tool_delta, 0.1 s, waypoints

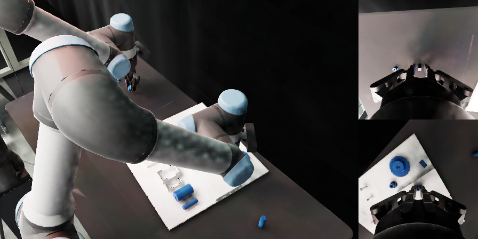R 142 920 644, 0 100 -1, -3 -1 -100, 11. L -196 936 1051, 0 100 0, 59 0 -81, 27. Camera 967, 0 74 68, 100 0 0

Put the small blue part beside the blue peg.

R500501460500500500489 L500500460500499501501
